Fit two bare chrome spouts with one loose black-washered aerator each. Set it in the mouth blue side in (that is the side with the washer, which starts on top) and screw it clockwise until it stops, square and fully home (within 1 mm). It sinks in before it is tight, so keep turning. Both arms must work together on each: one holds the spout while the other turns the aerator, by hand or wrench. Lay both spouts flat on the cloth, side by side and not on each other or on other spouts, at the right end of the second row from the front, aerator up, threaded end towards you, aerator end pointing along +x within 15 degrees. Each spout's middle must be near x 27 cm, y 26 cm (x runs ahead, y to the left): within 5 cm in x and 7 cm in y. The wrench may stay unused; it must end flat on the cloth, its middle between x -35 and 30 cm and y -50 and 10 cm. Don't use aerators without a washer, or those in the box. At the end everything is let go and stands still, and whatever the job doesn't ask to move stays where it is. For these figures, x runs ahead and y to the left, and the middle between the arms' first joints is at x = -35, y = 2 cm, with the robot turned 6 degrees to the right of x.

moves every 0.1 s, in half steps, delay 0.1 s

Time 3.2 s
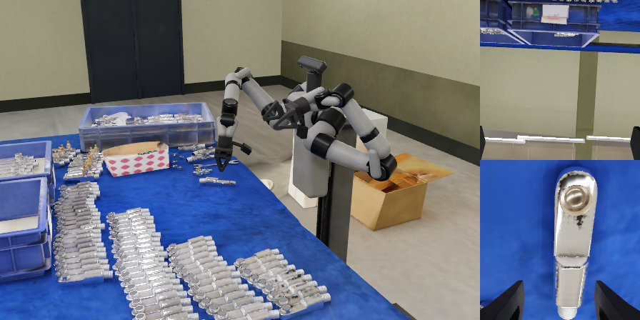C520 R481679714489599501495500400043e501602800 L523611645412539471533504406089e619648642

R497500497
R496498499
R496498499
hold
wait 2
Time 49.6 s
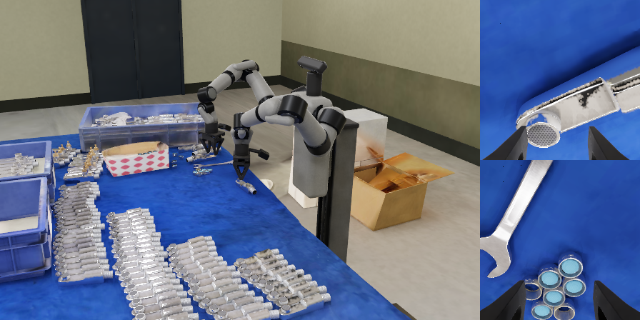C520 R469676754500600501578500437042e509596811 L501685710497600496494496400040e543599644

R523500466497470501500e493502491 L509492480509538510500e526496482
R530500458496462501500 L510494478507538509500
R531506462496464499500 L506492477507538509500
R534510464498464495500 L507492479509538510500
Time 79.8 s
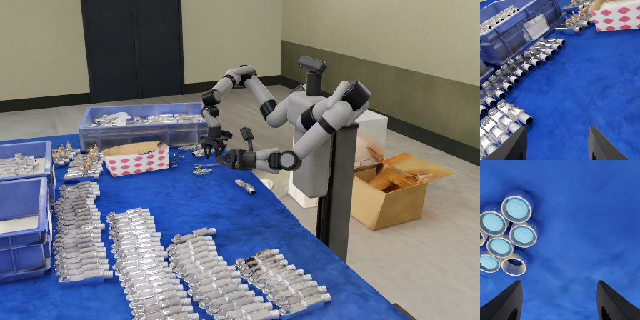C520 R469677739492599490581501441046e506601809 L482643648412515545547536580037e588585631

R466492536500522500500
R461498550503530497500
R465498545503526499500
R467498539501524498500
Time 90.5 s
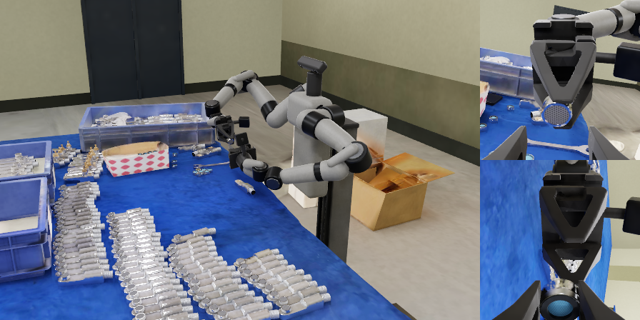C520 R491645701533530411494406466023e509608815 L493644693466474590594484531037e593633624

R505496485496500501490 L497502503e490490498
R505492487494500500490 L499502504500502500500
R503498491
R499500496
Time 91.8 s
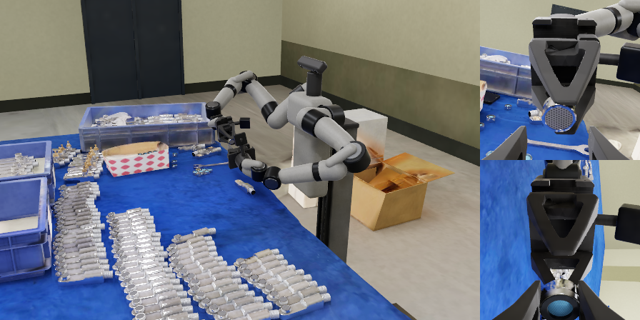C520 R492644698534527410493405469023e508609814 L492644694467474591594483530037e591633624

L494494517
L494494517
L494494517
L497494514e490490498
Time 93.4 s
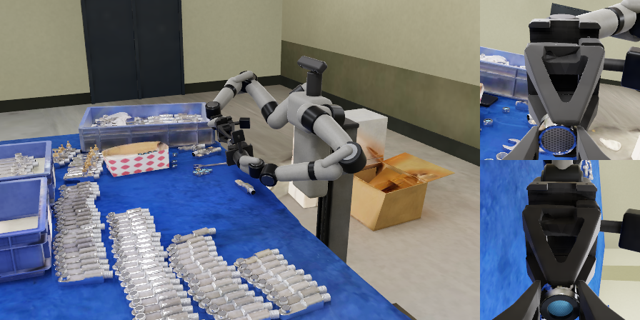C520 R492644698533527410493405469023e508609814 L490643698467475591594483529022e588634625

hold
hold
R500500500500500500520
R500500500500500500520
R500500500500500500516
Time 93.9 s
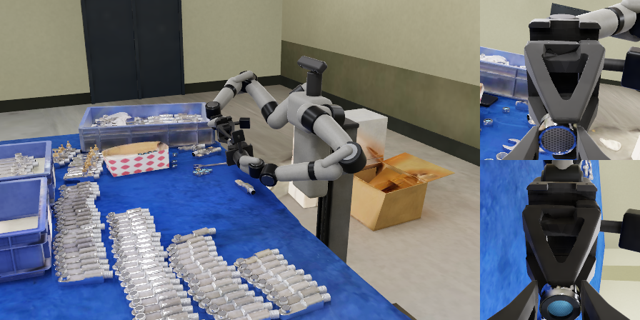C520 R492644698533527410493405469033e508609814 L490643698467475591594483529022e588634625

hold
hold
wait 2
R493498521503500503500 L503504492497502503490
R485496541505498504500 L506508483494504504490
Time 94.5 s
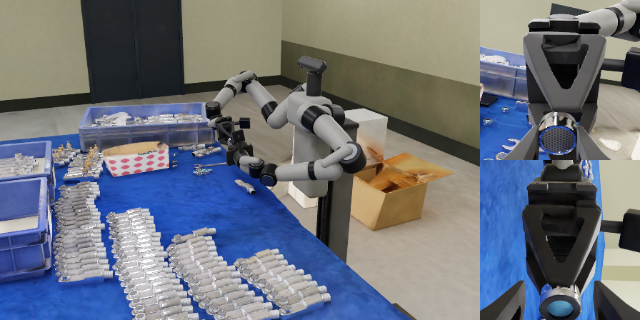C520 R492644698533527410493405469042e508609814 L491643699467474591594483529022e588633625

R480504555513492511500 L507516488484510509490
R476518555521488518500 L504522495476516513490
R475526553525484524500 L499520502473520516490
R477530553527484525500 L498520506472520518490
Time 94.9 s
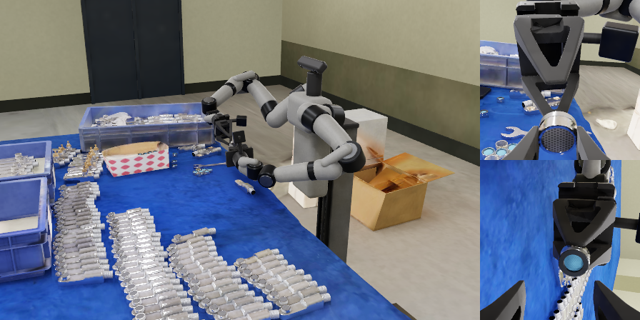C520 R489646708536539416504409459042e510609817 L492646697477483596597493522022e587633625

R477534551529484525500 L498520506472522518490
R479534552531482526500 L498520506470522517490
R479534552531482526500 L498520506470520517490
R478536554530482524500e496492492 L498520506472522518490
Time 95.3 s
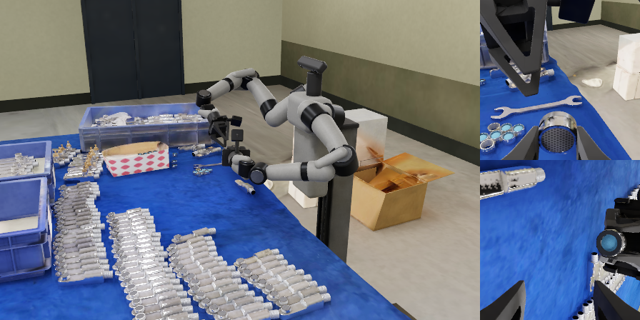C520 R485652718536561430525421444042e510606816 L493651699493500600599507507022e582637625

R478536554530484524500 L496520505472522518490
R477536553530484524500 L495520507472520518490
R481536553532482524500 L496518505470520517490
R477532551529482525500 L497520503470520517490
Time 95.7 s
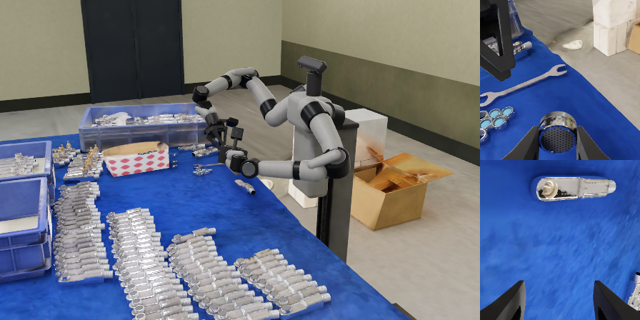C520 R480660728532579448543439434042e509604814 L494655701508520598597520488022e577639626

R478532554529482525500 L496520505470522517490
R477532553530482524500 L497520508472522518490
R478534554532482524500 L499522508473522516490
R478534554530482524500 L500522506473522516490
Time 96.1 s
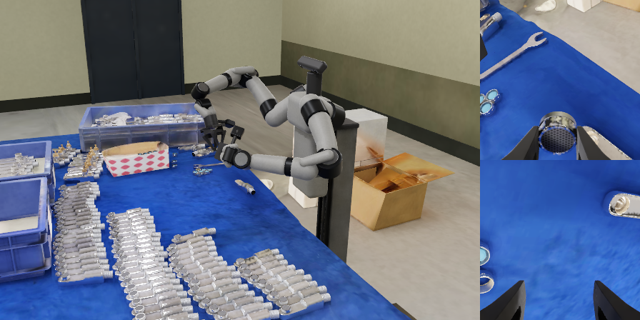C520 R475666738522592468560462430042e509603813 L493660703518541589591527469022e571639628

R482536555530482524500 L499522508472522518490
R482538555530482524500 L499520508472522518490e468476506
R482536555530482524500 L500520511472522518490e468470506
R480536555530484524500e502492501 L497518508470520517490
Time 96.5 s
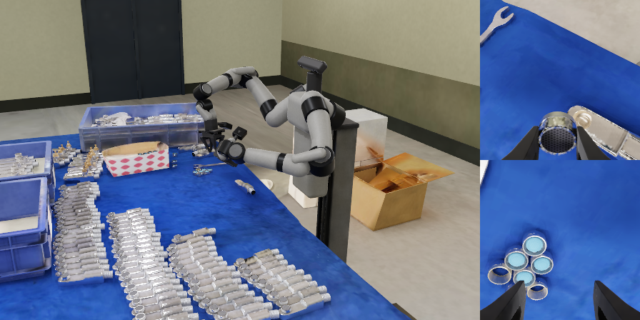C520 R471673749507599490573488433042e508603813 L494665705526559576582529450022e565638629

R490522535519490513500e503484499 L498516510472522518490
R496504511505498504500 L504520512472522518490
R496494501 L505520515472524518490e471462509
R498496499 L505518515472524518490e469450508
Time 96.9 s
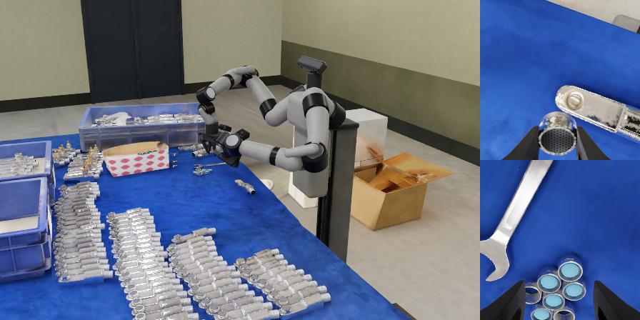C520 R469677754500600501578501437042e509602813 L495670707528576558570526433022e559634631

Re499482496 L496512511472522520490
Re500478494 L491514507472520520490
L502520513472522518490
L505520515472522518490e471458515
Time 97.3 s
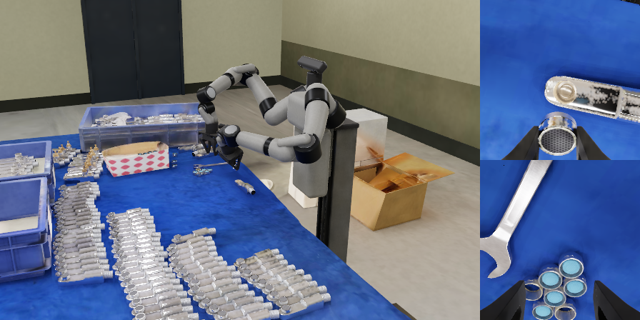C520 R469676754499600500578501437042e509600813 L495674709525589537556518419022e553627633

L505516515472524518490e470446517
L494510511472524520490
L490512509474520520490
Re500480494 L502518513475520516490e473464522
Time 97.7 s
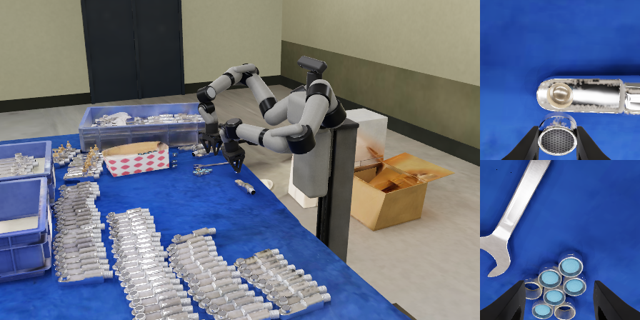C520 R469676754499600500578501437042e509600813 L497678711518597515539507408022e548621636

Re501480492 L502510511483514511490e481454519
L491500507485510512490
L485504501484508514490
L497514503484508509490e484466520
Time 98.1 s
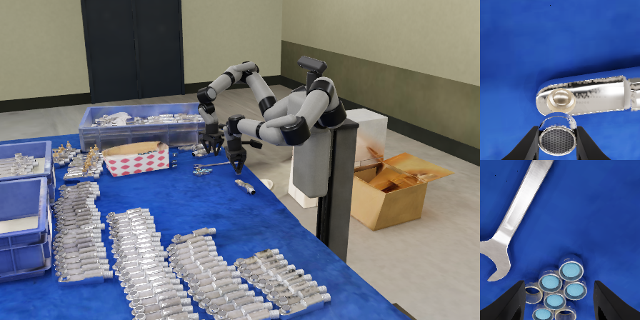C520 R469677754500600501577501437042e509598812 L497680713511599501528498404022e544614640

L501514504487508508490e483458524
L489506500488508510490
Re500484494 L487504500493504508490
Re500486494 L496506501
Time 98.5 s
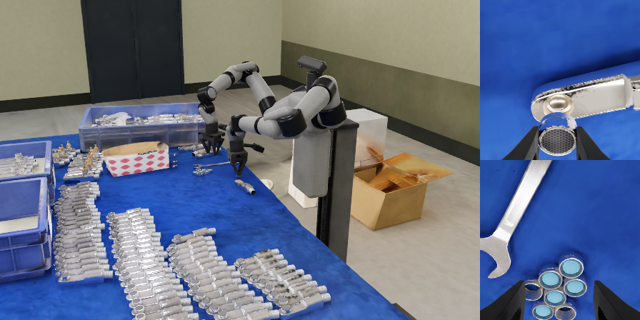C520 R469676754499600500577501437042e509597812 L498683714505600492522491403022e542609643

L496502499e497484508
L496500499e497484508
L494498500
L495498502
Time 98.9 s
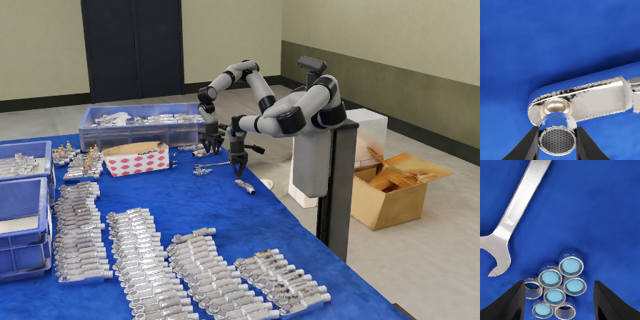C520 R469676754499600500578501437042e509596811 L498684713505599490521490403022e541608644

L496498501
hold
hold
hold
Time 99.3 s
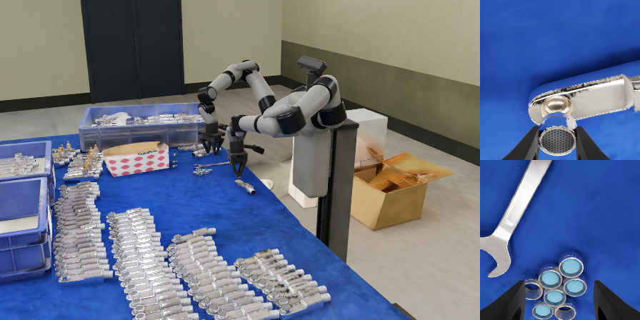C520 R469676754499600500578501437042e509596811 L498684713505599490522490403022e541608644

hold
L501506503
L504514501
L506512500
L505512498e497482509
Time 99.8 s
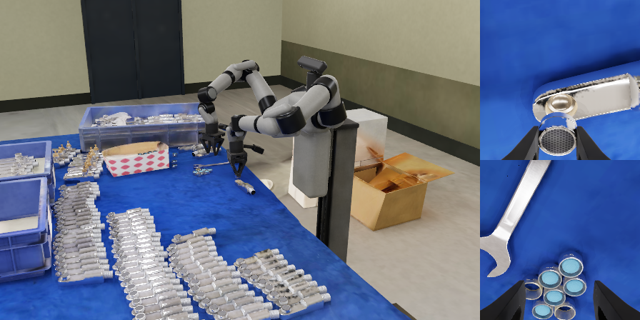C520 R469676754499600500578501437042e509596811 L497684714504600491523491403022e541607644

L505512498e496478511
L501508496
L501506498
L503508499
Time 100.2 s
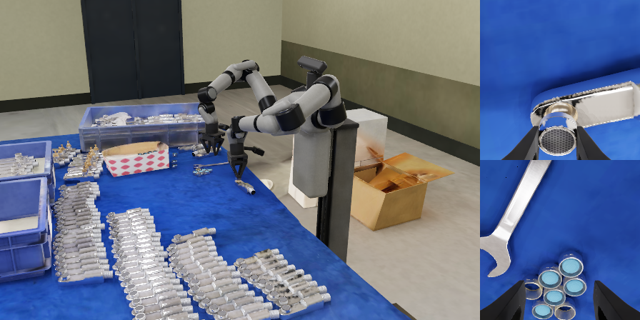C520 R469676754499600500578501437042e509596811 L498686714505600491522491403022e541605645

L503512497
L503514497e497492508
L504514495e497490508
L506514494
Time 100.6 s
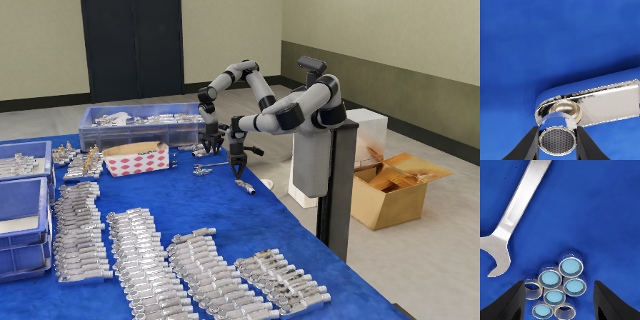C520 R469676754499600500578501437042e509596811 L497686715504600492522492403022e540605646

L510516491
L510516491
L510516489
L510516489
L510516489
L510514491
L510514491
L509510493
L506504494
L503498497
L503492499
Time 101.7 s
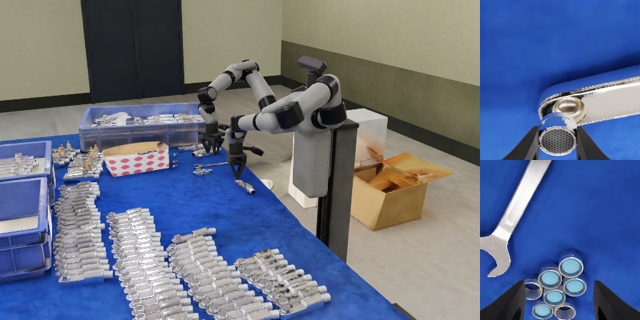C520 R469676754499600500578501437042e509596811 L497686715504600492523492403022e540604647

L503490499
L501488498
L504486495
L512488491e508476501
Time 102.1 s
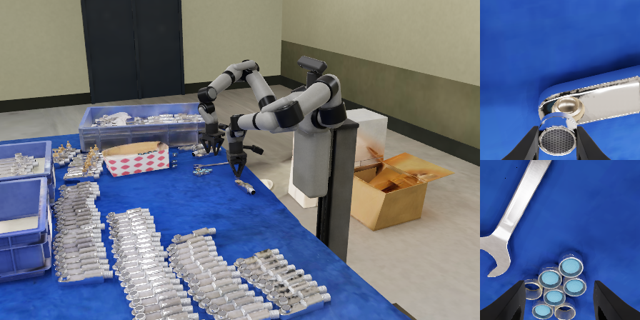C520 R469676754499600500578501437042e509596811 L497685715505600492523491403022e540603647

L510492491e508480501
L508498495
L509502499
L509502499
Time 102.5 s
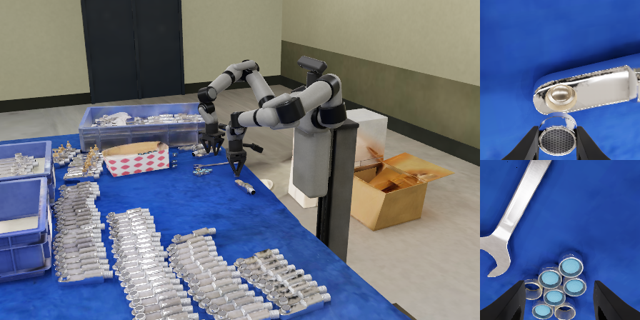C520 R469676754499600500578501437042e509596811 L496682714504600491524490403022e541600647

L511502500
L509502499
L509504499
L504502499
hold
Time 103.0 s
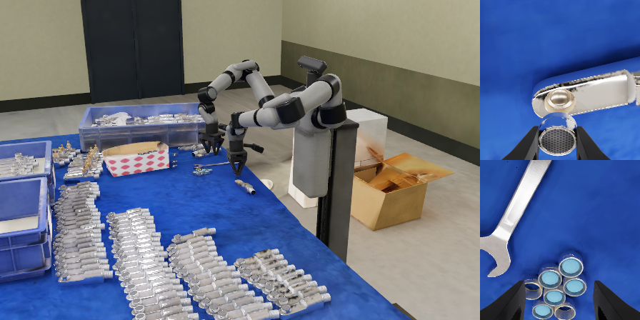C520 R469676754499600500578501437042e509596811 L497683714504599491523490403022e541600647

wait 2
L507506498
L511512498497500501490
L508512496
L498508499
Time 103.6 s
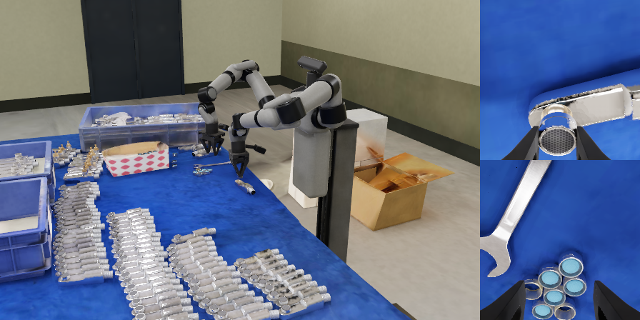C520 R469676754499600500578501437042e509596811 L500684714505599490522489403022e541600647

L492508499
L494510498
L497510497
L494510498
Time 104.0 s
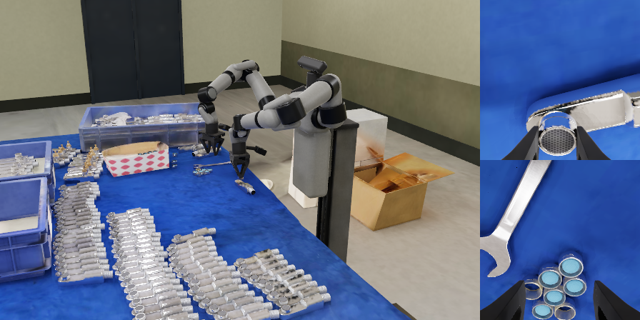C520 R469676754499600500578501437042e509596811 L500685714505599490522489403022e541601647

L494510498
L496512499
L497514497
L499516496
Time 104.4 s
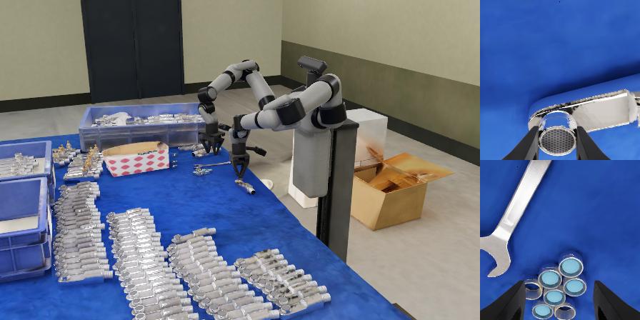C520 R469676754499600500578501437042e509596811 L500686714504599490521490403022e541601647

L502520494
L501516496
L494508498
L494508498
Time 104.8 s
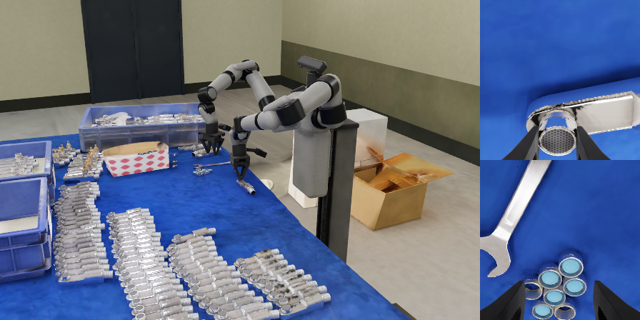C520 R469676754499600500578501437042e509596811 L500687714504599490521489403022e541602647

L495508496
L494508498
L495508496
L494508498
L494508498
L494508498500498500514
L495508496500498500511
L495508496500498500508
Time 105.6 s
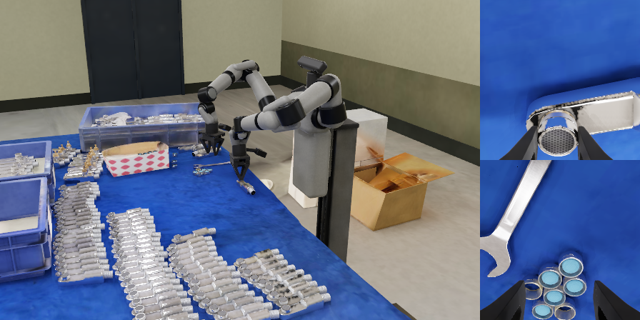C520 R469676754499600500578501437042e509596811 L500688713505599490522489403028e541602647

L494504498
L494502498
hold
L498484499501510503500
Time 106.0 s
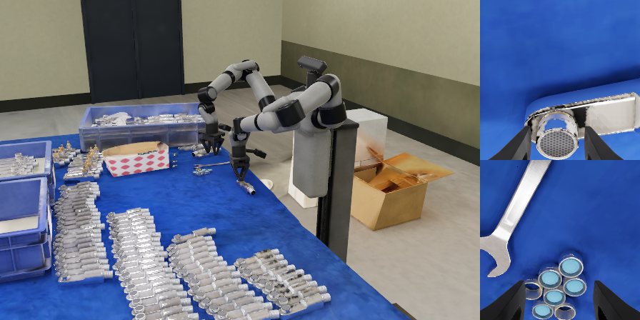C520 R469676754499600500578501437042e509596811 L500688713505599490522489403032e541602647

L499468502503520503500
L499470496504528506500
L497474490507532509500
L506488483506536506514
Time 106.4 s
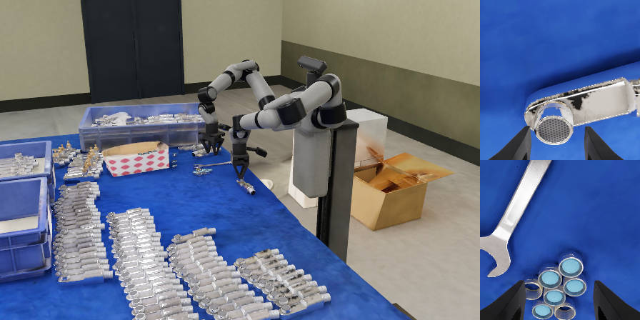C520 R469676754499600500578501437042e509596811 L500685713502600492509492401032e542601646

L507490481506536506514
L507492481508536507509e521512478
Re500488494 L507492481508536507500e521518476
R513500481498482499500e496496492 L509498480507536505500
